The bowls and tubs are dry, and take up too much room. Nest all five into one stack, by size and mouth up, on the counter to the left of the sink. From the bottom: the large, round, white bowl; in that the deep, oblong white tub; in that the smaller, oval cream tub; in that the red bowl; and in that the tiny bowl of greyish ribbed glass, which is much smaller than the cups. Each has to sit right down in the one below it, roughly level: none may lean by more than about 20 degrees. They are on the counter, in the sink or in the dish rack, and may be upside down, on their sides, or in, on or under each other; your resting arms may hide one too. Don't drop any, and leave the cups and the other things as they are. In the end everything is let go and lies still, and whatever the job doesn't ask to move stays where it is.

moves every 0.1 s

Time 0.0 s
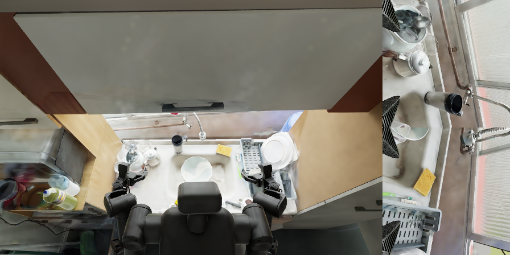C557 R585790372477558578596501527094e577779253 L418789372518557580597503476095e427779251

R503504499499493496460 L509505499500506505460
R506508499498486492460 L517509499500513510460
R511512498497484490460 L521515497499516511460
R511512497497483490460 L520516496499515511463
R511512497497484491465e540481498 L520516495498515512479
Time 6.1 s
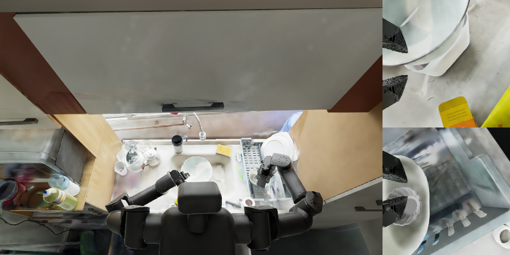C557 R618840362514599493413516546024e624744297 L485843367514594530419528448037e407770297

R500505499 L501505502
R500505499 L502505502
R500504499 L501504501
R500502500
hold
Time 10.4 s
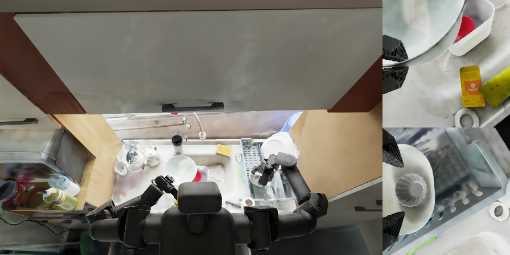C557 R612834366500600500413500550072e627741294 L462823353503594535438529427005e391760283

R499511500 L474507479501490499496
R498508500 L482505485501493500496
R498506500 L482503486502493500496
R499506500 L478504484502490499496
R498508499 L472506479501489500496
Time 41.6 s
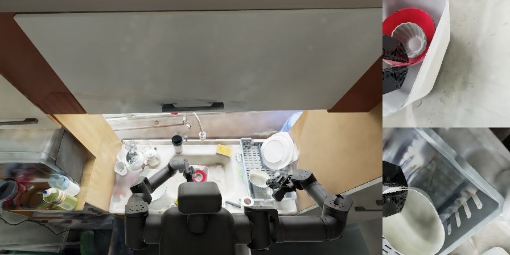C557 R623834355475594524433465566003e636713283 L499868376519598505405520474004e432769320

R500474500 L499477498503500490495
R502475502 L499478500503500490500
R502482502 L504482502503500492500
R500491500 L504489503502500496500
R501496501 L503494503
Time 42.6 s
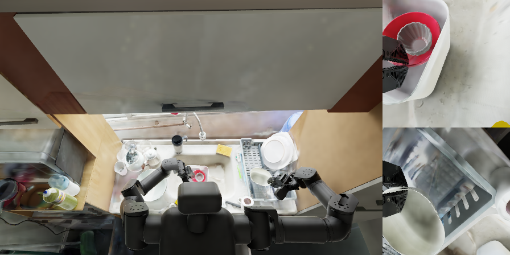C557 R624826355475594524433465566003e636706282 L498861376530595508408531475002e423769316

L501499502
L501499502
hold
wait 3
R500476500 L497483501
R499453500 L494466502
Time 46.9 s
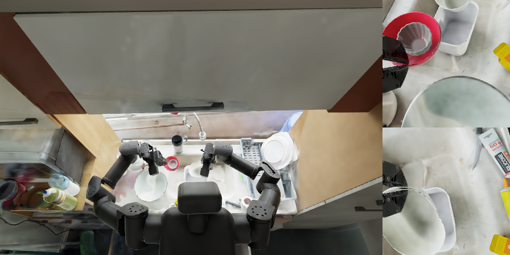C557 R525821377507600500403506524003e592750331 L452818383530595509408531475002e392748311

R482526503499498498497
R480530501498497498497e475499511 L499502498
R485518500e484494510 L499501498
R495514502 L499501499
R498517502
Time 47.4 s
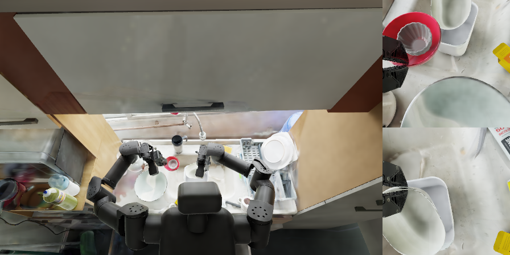C557 R520832379508600499403508522003e584750335 L452819383530595508408531475002e393748311

R499519499
R499516498
R498513498
R498510498
R498509498
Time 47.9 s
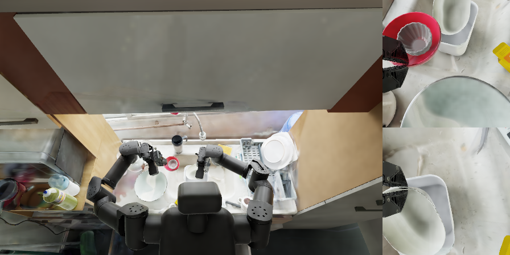C557 R520838379508600499403508522003e582752334 L452819383530595508408531475002e393748311

R498508498
R498507498
R498507498e498498502
R499507498e499498502
R500504500
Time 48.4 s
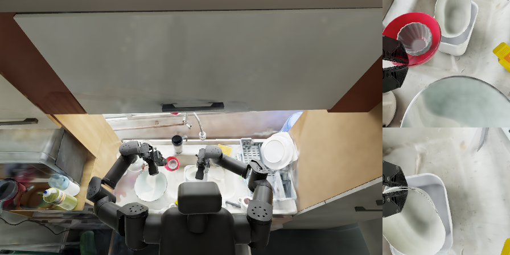C557 R520842378508600498403509521003e581752335 L452819383530595508408531475002e393748311

R499502501
R498501500
R498500500
R498500499
R498500499
R498500500
hold
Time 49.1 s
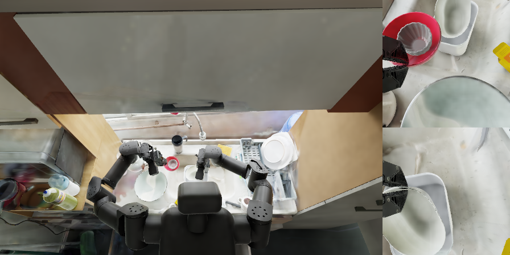C557 R519842378508600499403508521003e581752335 L452819383530595508408531475002e393748311

hold
hold
hold
R500503500
R500505500
R500506499
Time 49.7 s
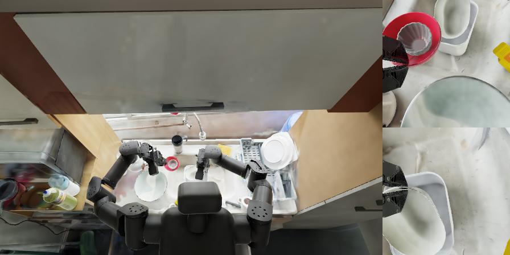C557 R519843379508600499403508521003e581752335 L452819383530595508408531475002e393748311

R500506498
R500506498499501501497
R499506499
R500506499
R499504498
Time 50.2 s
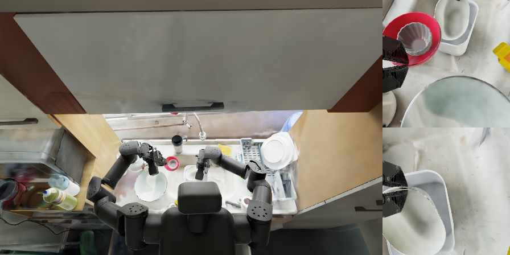C557 R519845379507600499403508522003e580753334 L452819383530595508408531475002e393748311

R500505498
R499506498
R500506498
R499506498
R500506499
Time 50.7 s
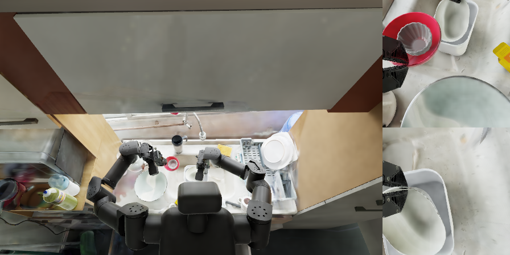C557 R519848379507600499403507522003e579753334 L452819383530595508408531475002e393748311

R499506498499500501497
R500505498
R500505498
R500506498
R500507498
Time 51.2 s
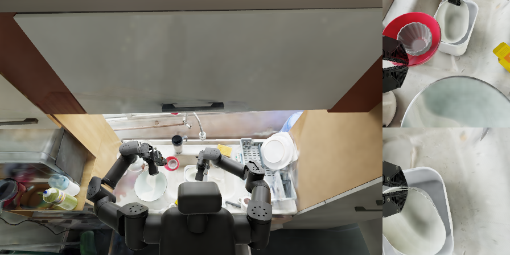C557 R519850379506600498403507523003e578754334 L452819383530595508408531475002e393748311

R500507498
R499506498
R499505498
R500506499
R500506499
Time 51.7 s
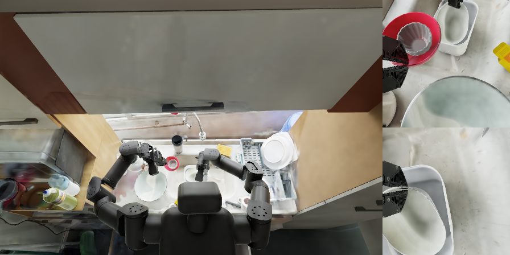C557 R519853379506600498403507523003e577754334 L452819383530595508408531475002e393748311

R500506498
R500506498
R500507498
R500505498
R500505498
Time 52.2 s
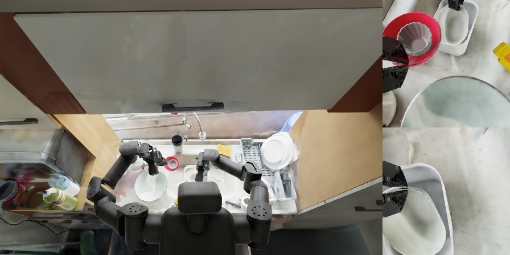C557 R519856379506600498403507523003e576755334 L452819383530595508408531475002e393748311

R500506498
R500505498
R499505498
R499506499
R500505498
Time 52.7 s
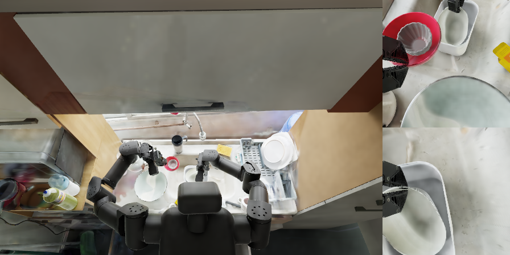C557 R519858379506600498403507523003e574755334 L452819383530595508408531475002e393748311

R500503498
R500500500
hold
hold
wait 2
R500500499500500500514
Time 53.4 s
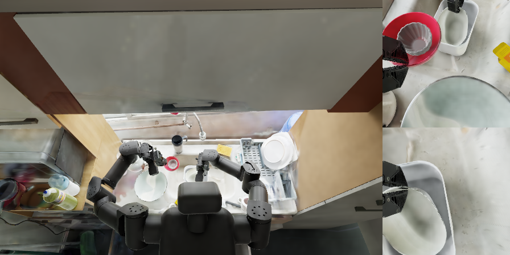C557 R519858379506600498403507522003e574755334 L452819383530595508408531475002e393748311

R500500499500500500514
R500500500500500500511
R501501500500500500505
hold
hold
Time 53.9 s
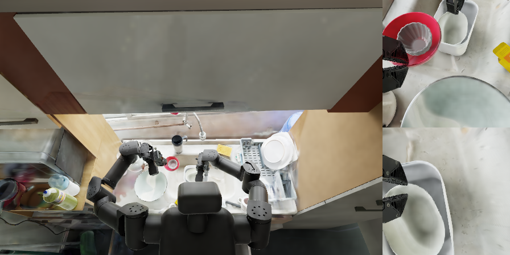C557 R519858379506600498403507522016e574755334 L452819383530595508408531475002e393748311

hold
hold
R500492500
R499483500
R497474502
R497470503
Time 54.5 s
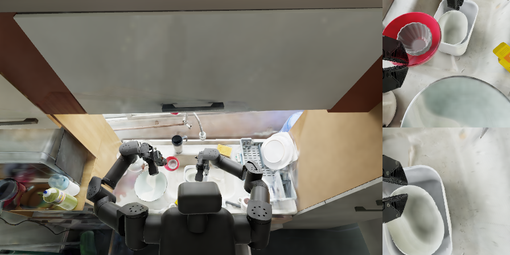C557 R518851378507600497403507522016e578754334 L452819383530595508408531475002e393748311

R511473502 L514503499499500501498
R524477499 L528506499498501502498
R533479499 L539507498498503502498
R519487500 L523504499
R519486500 L524503499499501501498
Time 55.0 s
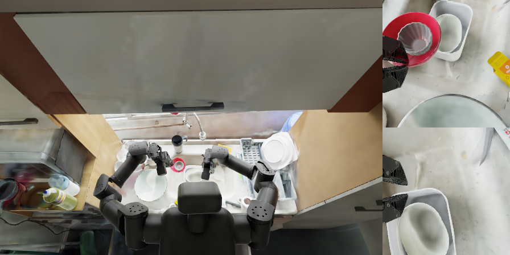C557 R528841377506600498403507522016e590750332 L462821382526596505407526475002e399752315

R524481497 L529505500499501502498
R532478498 L539506498498503501498
R519486500 L523503499
R519487500 L522504500499501501498
R524482497 L527506500499500503498
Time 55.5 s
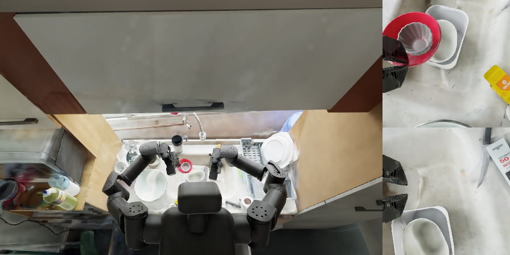C557 R540834375506600497403507522016e600746328 L475824382522597503405522477002e407756319

R532478498 L538507498498502502498
R519486500 L524503499
R519486500 L522504500499501501498
R524482497 L527507500499501503498
R532478499 L537508498498502502498
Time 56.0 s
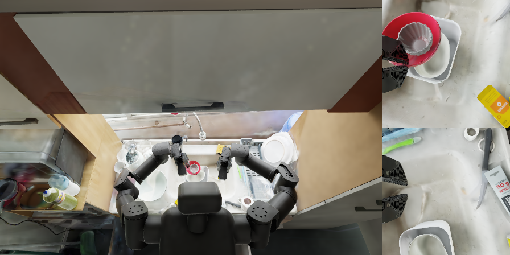C557 R552825373506600497403507522016e610740323 L490827380518598500404518479002e418760324

R520486500 L522505499
R520486500 L515512500499500501498
R524482497 L516522500499500502498
R529479499 L521524497
R520485500 L514515498499501501498
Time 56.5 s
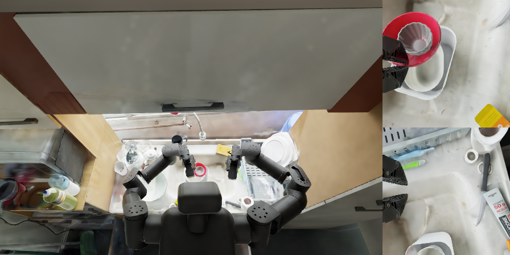C557 R564818371506600498403507522016e618734318 L498836380516599498403515479002e427762327

R515488500 L506513499
R514489499 L503513501
R515489500 L501513499
R512490500 L501510499
R508492500 L502509498
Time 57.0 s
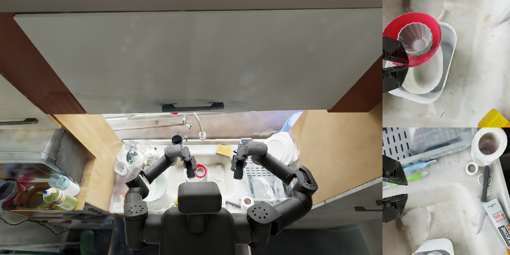C557 R571813370506600498403507522016e622731314 L499841380515599498403515479002e429762327

R507493500 L502508498
R505494500 L502506498
R504495500 L502505498
R504495500 L502505498
R504495500 L503505498
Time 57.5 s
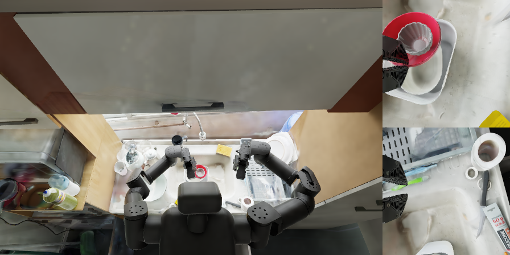C557 R573812369506600498403507522016e623729313 L499844380515599498403515479002e430763327

R504495501 L502505498
R503496501 L502504498
R501498501 L502502498
L502501499e499497502
L502501499e498497502
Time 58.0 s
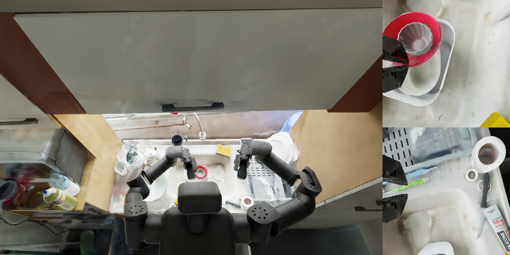C557 R574811369506600498403507522016e624729312 L500845380516599497403515480002e430762327

hold
hold
hold
hold
hold
hold
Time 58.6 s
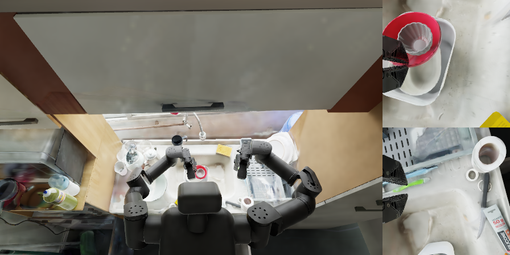C557 R574811370506600498403507522016e624728312 L499845380515599498403515480002e430762327

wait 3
L499501499500496499498
L498503497500493499498
L498505494500492499498
L499505493500492499498
L499504494500494499498
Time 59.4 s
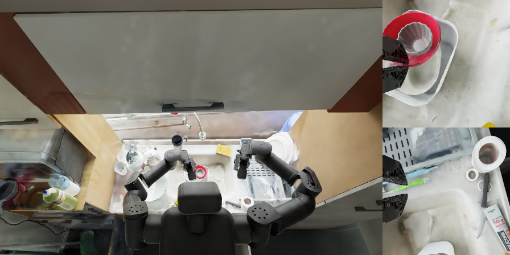C557 R574811370506600498403507522016e624728312 L499847379517598500407517468002e427765323

L498504495500494499498
L498504496500493499498
L498505494500492499498
L498505494500492499498
L499504495500494500498
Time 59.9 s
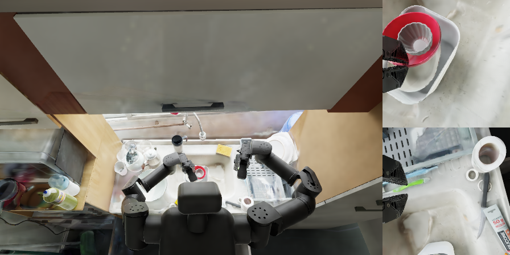C557 R574811370506600498403507522016e624728312 L498848377519598503412518456002e424768318

L499504495500494500498
L499504495500493499498
L497505494500492499498
L498505494500492499498
L499504495500494499498
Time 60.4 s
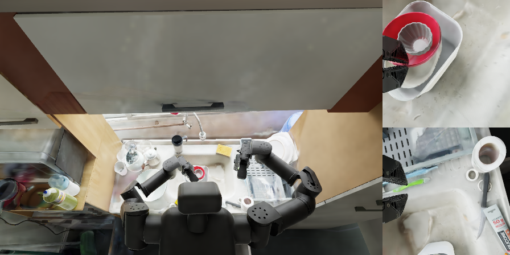C557 R574811370506600498403507522016e624728312 L497850375519598506419519445002e423771313

L499504496500495499498
L499505497500495499498
L499506496500495499498
L499506496500495499498
L499505496500494499498
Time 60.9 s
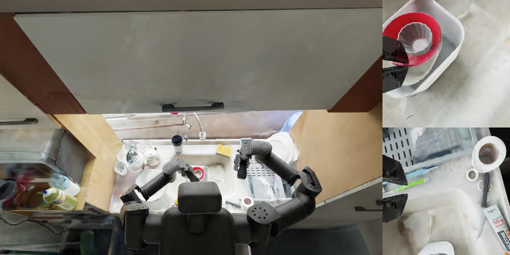C557 R574811370506600498403507522016e624728312 L496853374520598508425521437002e423773310

L499505497500496500498
L500506498
L500507499
L500507498500499500498
L501506498
